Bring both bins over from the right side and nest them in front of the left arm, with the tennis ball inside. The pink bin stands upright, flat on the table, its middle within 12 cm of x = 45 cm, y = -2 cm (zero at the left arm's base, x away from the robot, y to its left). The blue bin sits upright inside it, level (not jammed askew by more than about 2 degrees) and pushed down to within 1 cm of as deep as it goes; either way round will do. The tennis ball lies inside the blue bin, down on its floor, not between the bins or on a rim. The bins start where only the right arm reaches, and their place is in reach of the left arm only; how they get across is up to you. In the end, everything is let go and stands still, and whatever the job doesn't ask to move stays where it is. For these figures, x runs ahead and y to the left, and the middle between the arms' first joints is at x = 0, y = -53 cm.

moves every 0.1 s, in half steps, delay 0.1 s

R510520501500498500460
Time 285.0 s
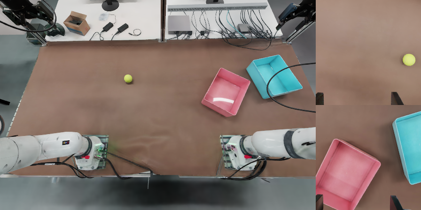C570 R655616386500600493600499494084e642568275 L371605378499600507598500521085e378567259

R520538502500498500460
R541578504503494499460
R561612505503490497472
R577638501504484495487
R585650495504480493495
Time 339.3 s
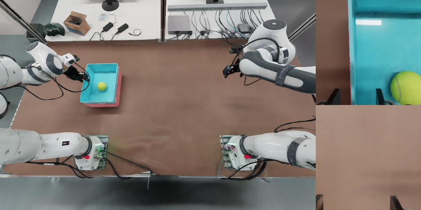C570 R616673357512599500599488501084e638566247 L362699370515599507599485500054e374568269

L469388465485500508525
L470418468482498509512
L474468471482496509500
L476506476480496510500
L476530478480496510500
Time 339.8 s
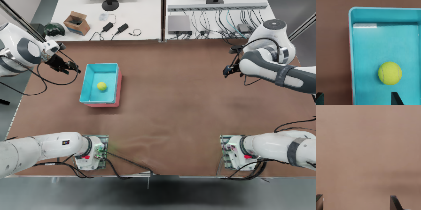C570 R616673357512599500599488501084e638566247 L360674368517598509599484498085e375566254

L477538478480496510500
L477538480480496510500
L477538480480496510500
L477538480480496510500
L477538480480496510500
L477538480480496510500
L479534485484496510500
L483528495487498508500
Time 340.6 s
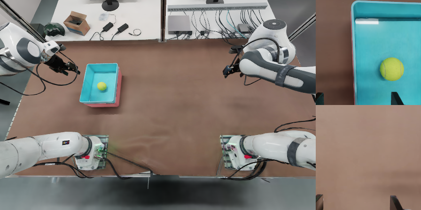C570 R616673357512599500599488501084e638566247 L359677365514599503599486500085e375566255

L489516501492500506500
L492508504494500505500
L495502503
L496502501
L496502501
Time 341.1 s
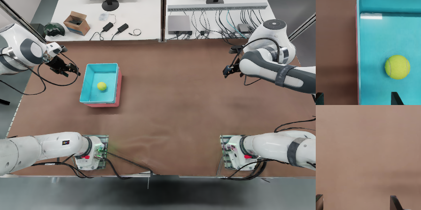C570 R616673357512599500599488501084e638566247 L358679365513599501599487501085e375567257

L496502501
L496502501
L496502501
L496502501
L497502501
L499504502
L501504503
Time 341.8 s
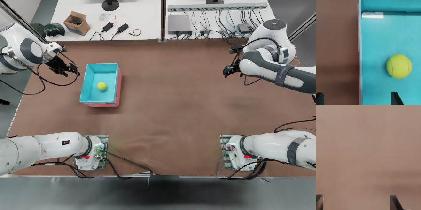C570 R616673357512599500599488501084e638566247 L357679365512599500599488501085e375567257

L501502503
hold
hold
hold
hold
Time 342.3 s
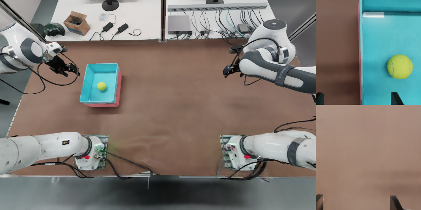C570 R616673357512599500599488501084e638566247 L357679365511599500599489501085e375567258

hold
hold
hold
hold
hold
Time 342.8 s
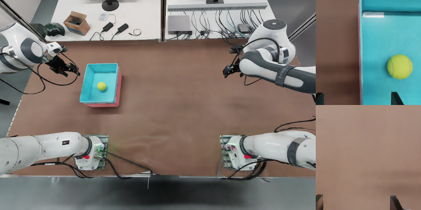C570 R616673357512599500599488501084e638566247 L357679365511599500599489501085e375567258

hold
hold
hold
hold
hold
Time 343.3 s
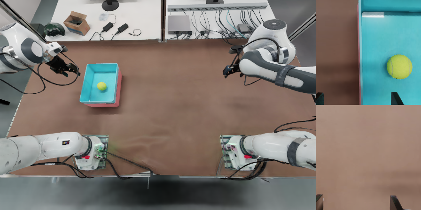C570 R616673357512599500599488501084e638566247 L357679365511599500599489501085e375567258

done
